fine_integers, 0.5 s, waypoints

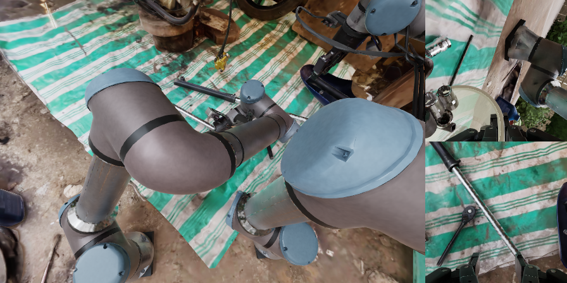R 519 -459 325, 0 0 -100, 44 -90 0, 48. L 348 19 142, -39 87 -29, -53 5 85, 9. Camera 82 11 766, 41 -11 -91, -11 -99 7
51909,-45894,32454,30587,7159,32,4766,34848,1922,14191,-10832,22484,18432,900

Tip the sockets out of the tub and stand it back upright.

51915,-45886,32454,30575,7170,41,4799,37661,6369,17822,-10164,28429,14428,13
